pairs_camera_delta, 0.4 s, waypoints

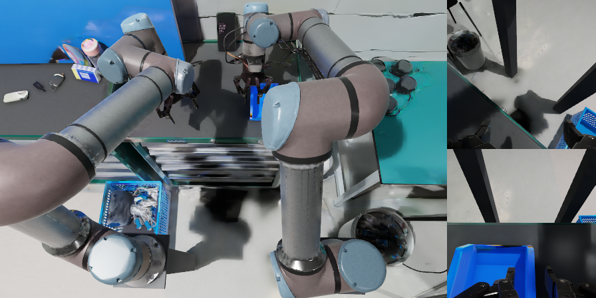R 105 -180 1029, 2 81 59, -100 -1 5, 39. L -126 -111 913, 32 68 66, -80 57 -20, 87. Camera 954, -5 -38 -92

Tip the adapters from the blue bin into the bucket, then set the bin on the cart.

R: position x=-4 y=-20 z=-83 rotation rx=+6.0 ry=+0.5 rz=-0.5 grip=+44 | L: position x=+0 y=+0 z=+0 rotation rx=+0.1 ry=+0.0 rz=+0.0 grip=+1
